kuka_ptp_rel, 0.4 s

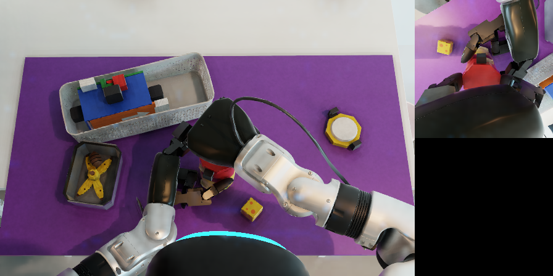R joints -51 -34 66 -13 -45 20 25, 286 26 107, 2 5 -100, 35 94 6, 55, tips -32 48 137, -33 112 128, -56 41 57. L joints -7 28 -48 -1 -27 3 43, 285 20 72, 38 -91 -14, 92 39 -2, 54, tips 7 52 133, 7 116 137, 44 42 57. Camera 13 6 855, 37 4 -93, 8 -100 -1

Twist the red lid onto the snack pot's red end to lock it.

R: PTP_REL {A1 0.62, A2 6.30, A3 3.36, A4 -1.93, A5 -10.15, A6 19.00, A7 10.30}
R: GRIP(11.1)
R: SET_thumb({thumb_x -0.1, thumb_y -1.4, thumb_z 0.0})
R: SET_index({index_x 0.3, index_y -1.0, index_z 0.0})
L: GRIP(10.3)
